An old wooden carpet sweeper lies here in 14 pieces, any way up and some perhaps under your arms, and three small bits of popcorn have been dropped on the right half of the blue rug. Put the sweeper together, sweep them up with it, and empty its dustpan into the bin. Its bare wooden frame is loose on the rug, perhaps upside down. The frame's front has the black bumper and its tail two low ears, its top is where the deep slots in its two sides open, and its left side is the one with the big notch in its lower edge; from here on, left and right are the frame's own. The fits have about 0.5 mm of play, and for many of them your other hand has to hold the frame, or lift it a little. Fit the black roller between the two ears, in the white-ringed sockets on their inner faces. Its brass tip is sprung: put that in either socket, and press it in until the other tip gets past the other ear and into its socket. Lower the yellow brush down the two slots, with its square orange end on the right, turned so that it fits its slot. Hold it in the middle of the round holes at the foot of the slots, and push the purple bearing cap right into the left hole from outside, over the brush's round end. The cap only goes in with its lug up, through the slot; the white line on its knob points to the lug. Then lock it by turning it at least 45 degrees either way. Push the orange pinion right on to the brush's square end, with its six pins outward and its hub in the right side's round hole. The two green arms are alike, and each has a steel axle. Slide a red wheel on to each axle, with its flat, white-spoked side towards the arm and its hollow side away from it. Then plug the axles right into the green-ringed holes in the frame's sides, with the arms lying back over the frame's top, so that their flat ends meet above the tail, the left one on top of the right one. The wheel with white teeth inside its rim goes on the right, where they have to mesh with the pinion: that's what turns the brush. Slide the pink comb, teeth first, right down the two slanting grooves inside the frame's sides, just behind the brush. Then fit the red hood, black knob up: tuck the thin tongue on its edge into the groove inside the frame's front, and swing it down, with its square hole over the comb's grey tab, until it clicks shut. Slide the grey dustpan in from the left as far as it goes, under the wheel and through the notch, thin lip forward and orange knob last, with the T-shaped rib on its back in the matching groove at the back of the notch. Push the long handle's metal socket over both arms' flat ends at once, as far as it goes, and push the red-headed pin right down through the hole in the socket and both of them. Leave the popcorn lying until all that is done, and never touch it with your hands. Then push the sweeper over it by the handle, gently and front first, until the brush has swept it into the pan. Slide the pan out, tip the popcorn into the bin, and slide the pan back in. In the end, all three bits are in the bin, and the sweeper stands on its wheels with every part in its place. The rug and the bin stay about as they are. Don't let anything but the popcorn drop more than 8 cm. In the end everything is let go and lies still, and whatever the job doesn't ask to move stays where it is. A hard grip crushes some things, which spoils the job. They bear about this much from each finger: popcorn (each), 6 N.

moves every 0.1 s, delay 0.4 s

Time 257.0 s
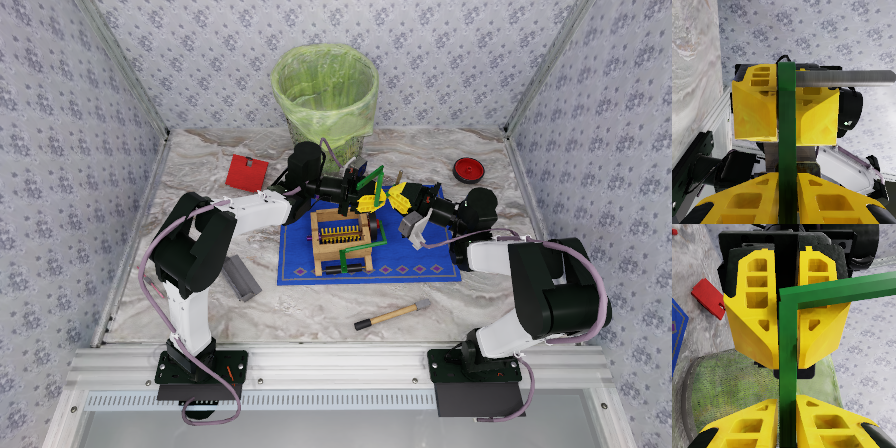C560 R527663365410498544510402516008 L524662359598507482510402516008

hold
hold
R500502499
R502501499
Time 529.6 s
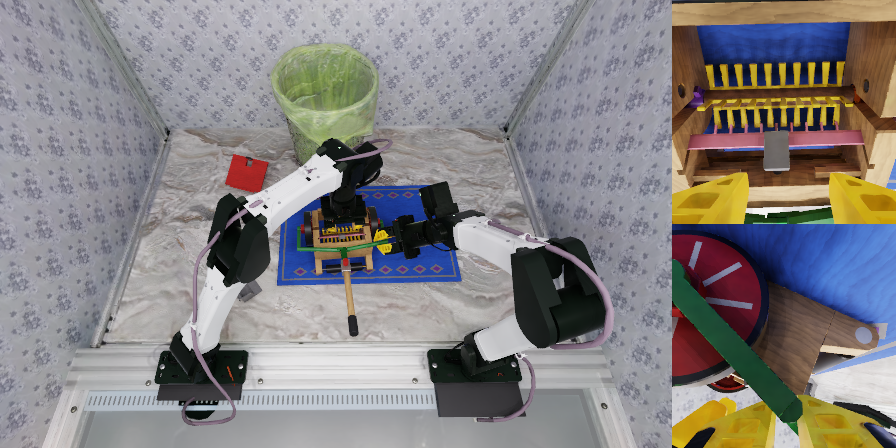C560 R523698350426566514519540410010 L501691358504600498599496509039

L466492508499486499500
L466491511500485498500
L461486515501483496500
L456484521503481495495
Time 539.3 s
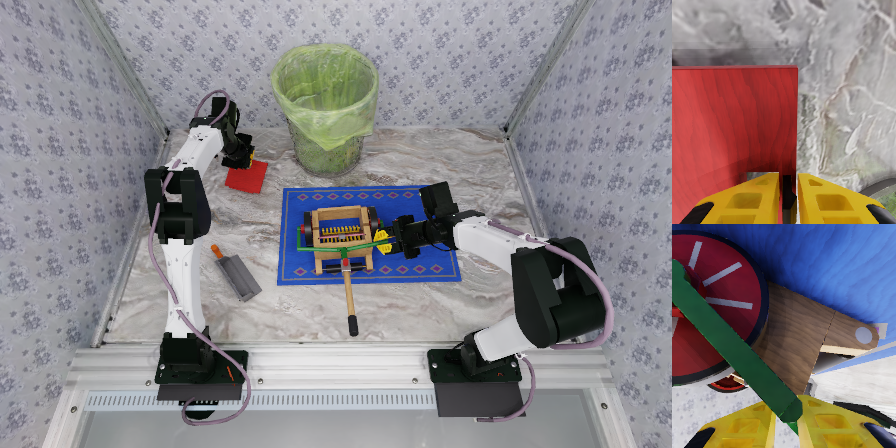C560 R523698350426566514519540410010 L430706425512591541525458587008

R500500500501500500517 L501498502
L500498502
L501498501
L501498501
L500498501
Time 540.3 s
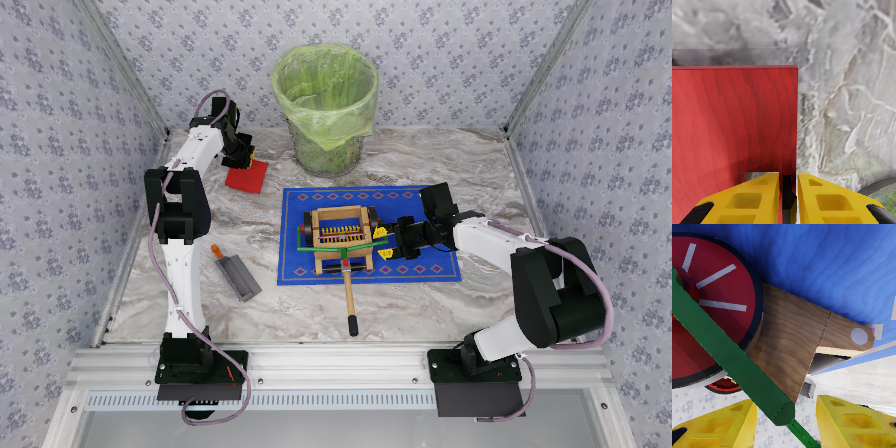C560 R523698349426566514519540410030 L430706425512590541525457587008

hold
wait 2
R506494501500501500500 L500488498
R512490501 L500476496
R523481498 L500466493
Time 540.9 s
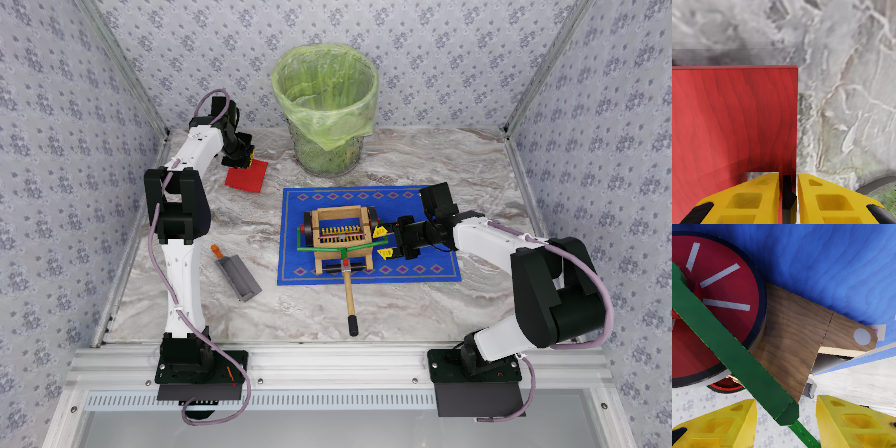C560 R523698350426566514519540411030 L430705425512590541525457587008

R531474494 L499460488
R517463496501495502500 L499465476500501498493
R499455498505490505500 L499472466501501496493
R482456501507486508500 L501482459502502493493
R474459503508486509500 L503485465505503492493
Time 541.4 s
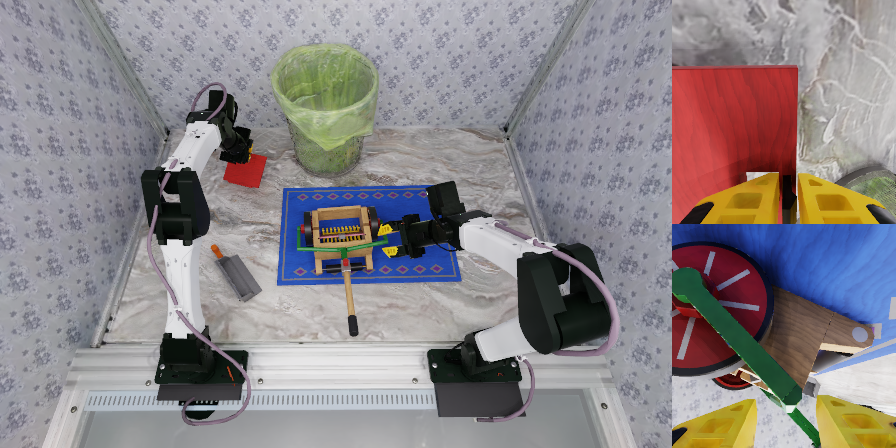C560 R527695350427566517516541410030 L430698426512589545525454585008

R471462505509486510500 L504487473508504491493
R463459509511485511500 L506483471511505489493
R458456515514484513500 L507478465514505487493
R453456521516483514500 L508470461517506486493
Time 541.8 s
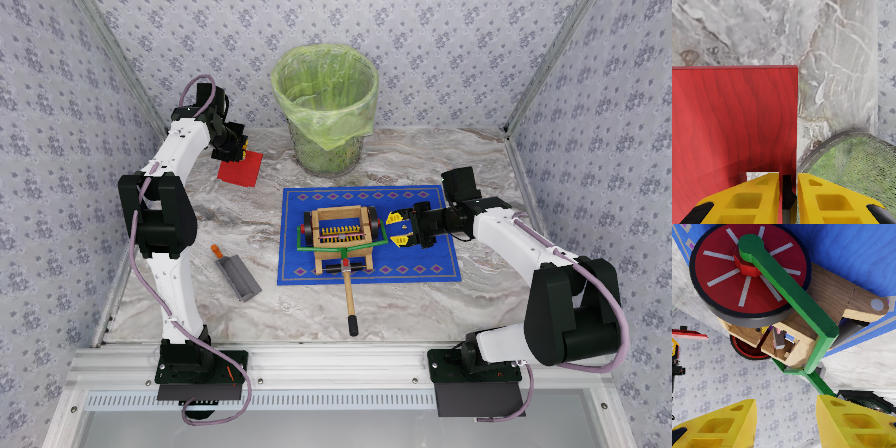C560 R529683352424562518519548414030 L432686415515587547525451583008

R452457524518482515500 L509464463519506485493
R455463523518483515500 L511465470520506485494
R459467522517484514500 L511470474518506485493
R465474518516486513500 L510479479514506486493
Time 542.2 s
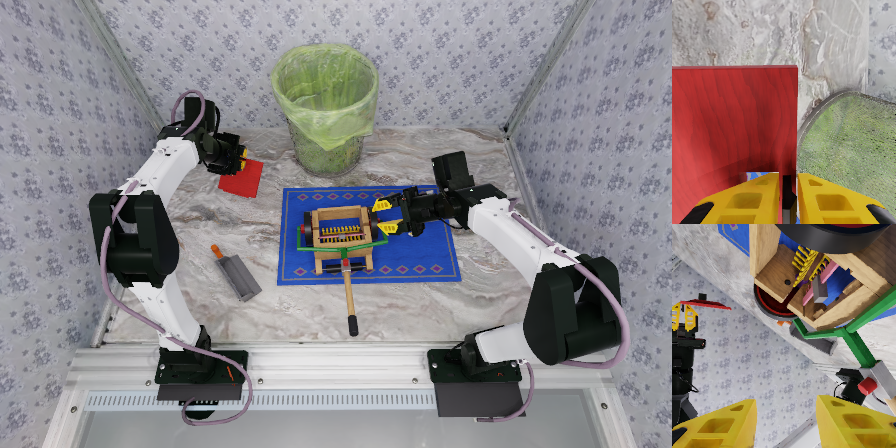C560 R518671355416553514524559423030 L435679402526580554523441577008

R463475519517486513500 L511481480514506486493
R461476520518486513500 L512479479515507485494
R465479518516487512500 L510482483513506487493
R464481519517487513500 L514478484515507486493
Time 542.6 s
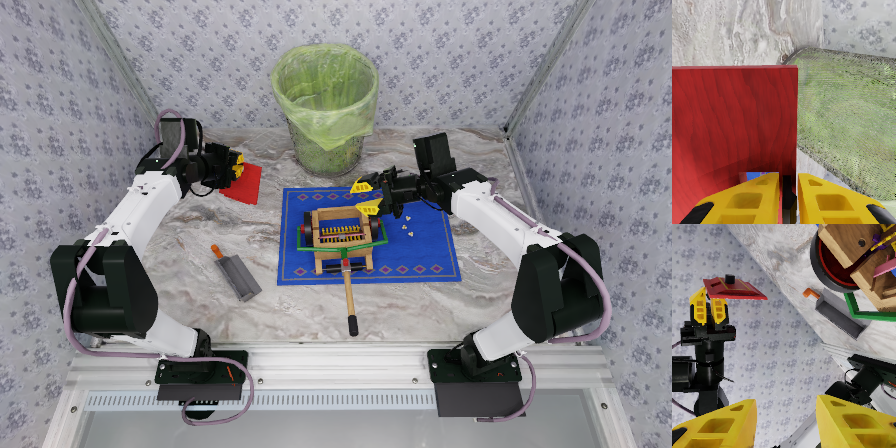C560 R506662361409540508526572436030 L439666389538564567519424562008

R462482520518486514500 L517476484517508485493
R467485517516488512500 L515484487513507487493
R464487518517487512500 L517480488515507486493
R462488518518486513500 L518476489518508485494
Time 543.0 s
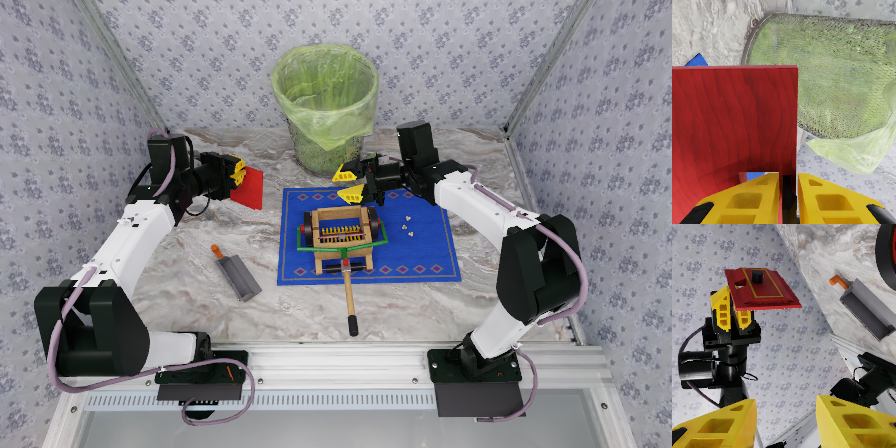C560 R496657366405530502525582449030 L443659381548549572512414550008

R468489517516488511500 L515484491514507488494
R468495514515488511500 L516482493514507489493
R470496512514489511500 L515482496514507490493
R472496512514490510500 L514487495512506491493
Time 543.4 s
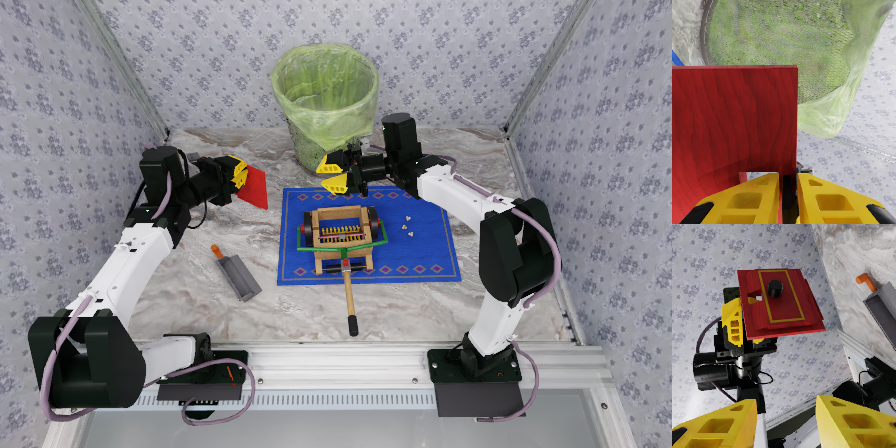C560 R487655371402521495521590462030 L446653375556532576503407537008

R473499507510492507500 L512489496510505492493
R476499502507495505500 L510490497509505493493
R478498501506496504500 L508492497508504494493
R483500502504497503500 L506496498506503496493
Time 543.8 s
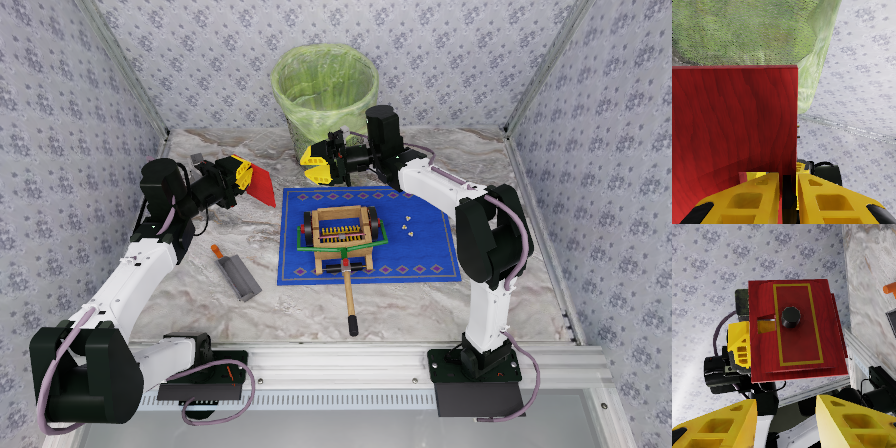C560 R478653375402512488515596475030 L451648373562517576495403525008

R484503505503499502500 L504500499504503498493
R486505506 L503502500503502499493
R484506505 L502504500
R483505505 L502506500
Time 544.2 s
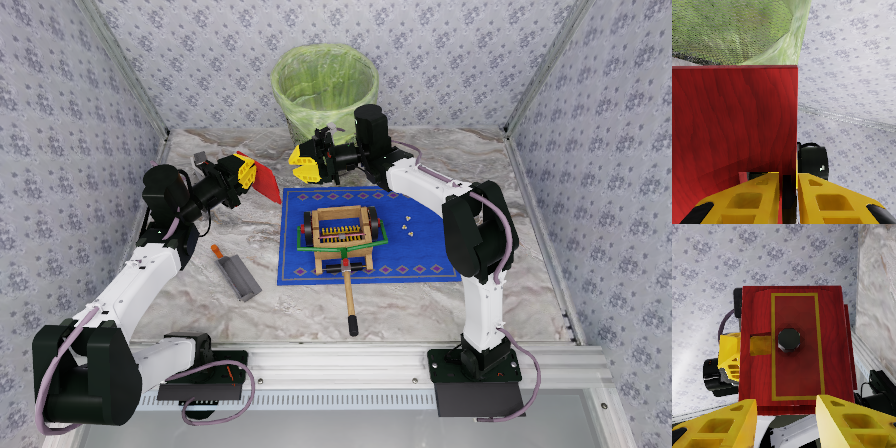C560 R472652374402509483512598481030 L453645372565507575489402518008

R483505506 L502507500
R485505508 L502506501
R488506510 L501505501
R490506511502502500500 L501504502
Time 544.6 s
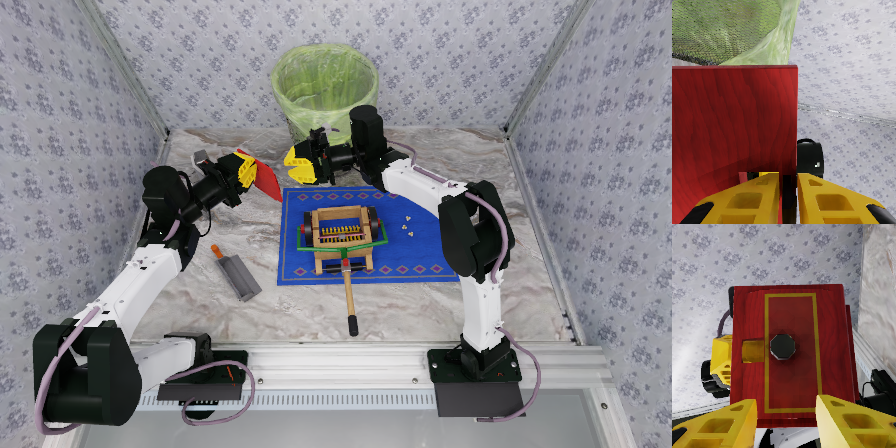C560 R470652373402508481512598482030 L454643371566504575488402515008

R491506511502502500500 L500506503
R491506511502502500500 L500507503
R492508510 L500505502
R492509510 L500502501
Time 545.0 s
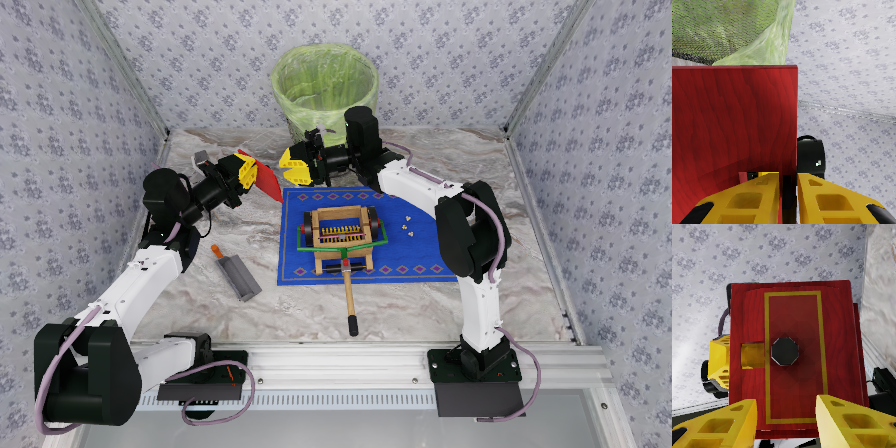C560 R468652372402508480512598482030 L454643371567502574488402514008

R494509507
R496505504
R498500502
R499498501
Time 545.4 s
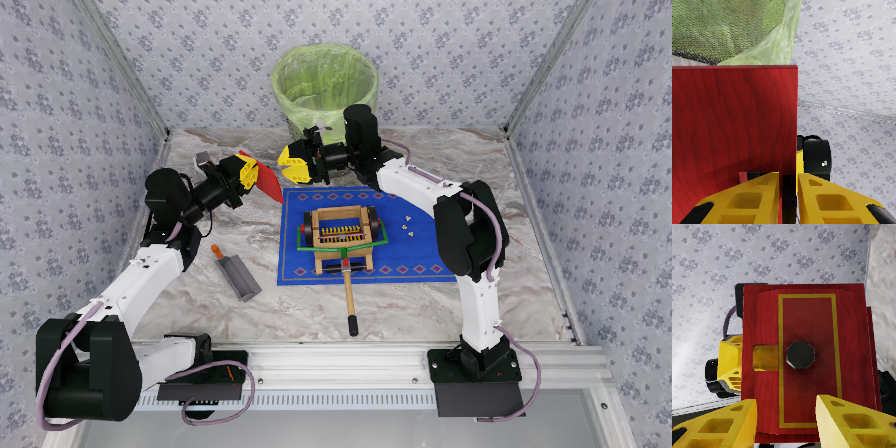C560 R467652373402508480511598483030 L454645371567503574488402515008

hold
hold
hold
R494501499
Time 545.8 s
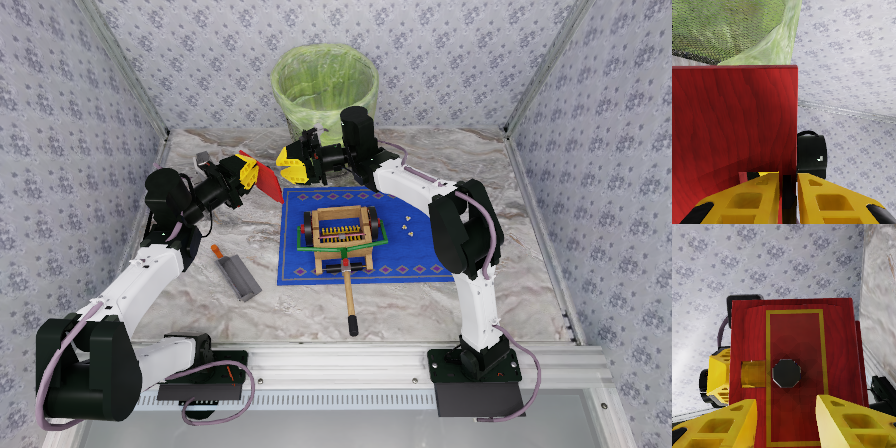C560 R465654375402508482512598483030 L454645371567503574488402515008

R489502498500501500500
R489502498
R489501498
R491499500
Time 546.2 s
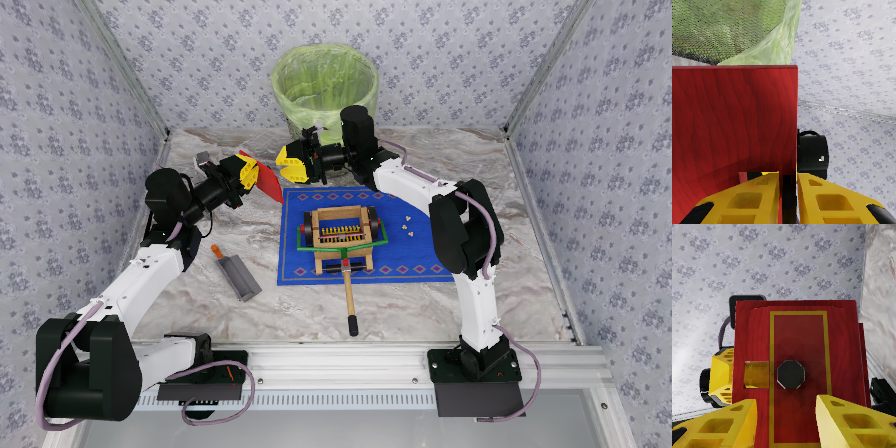C560 R465653375402508482511598484030 L454645371567503574488402515008

R492498501501502501500
R493498501
R493498500
R493498501
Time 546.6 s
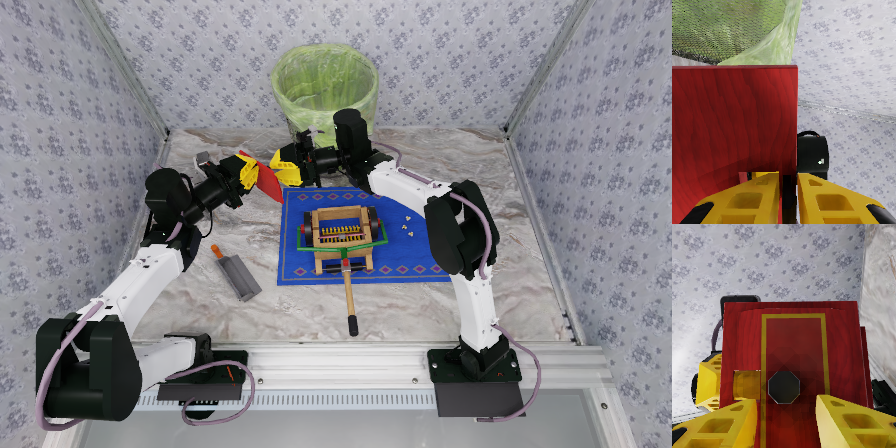C560 R462655374402509482512598484030 L454645371567503574488402515008

R493498501
R494497501
R496497501
R498497501
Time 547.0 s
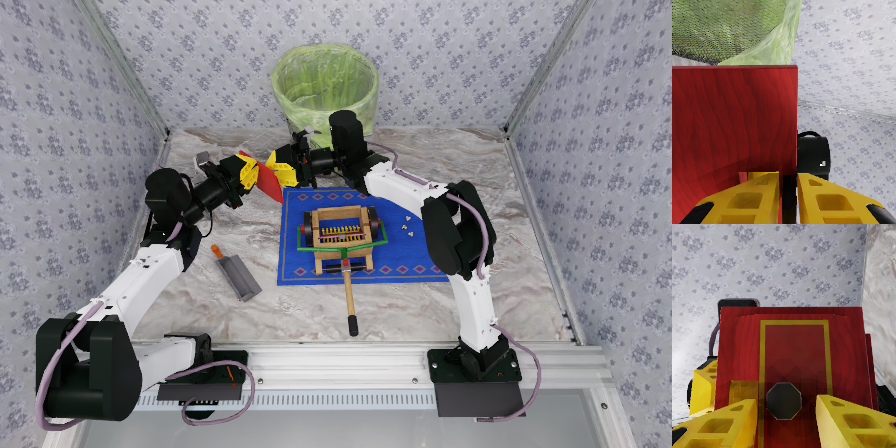C560 R459655373402509483512598485030 L454645371567503574488402515008

R499497501
R499497501
R499497501
R499497501499501500495
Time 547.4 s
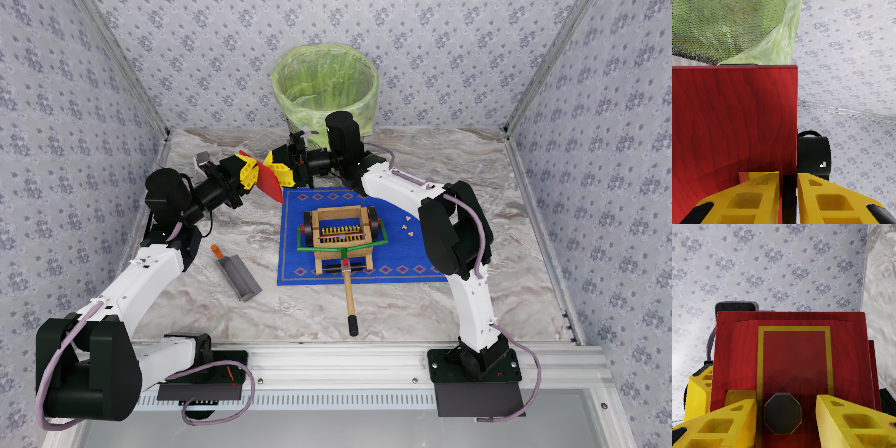C560 R458655373402509483512598485030 L454645371567503574488402515008

R500498500499501500495
R500498500
hold
hold
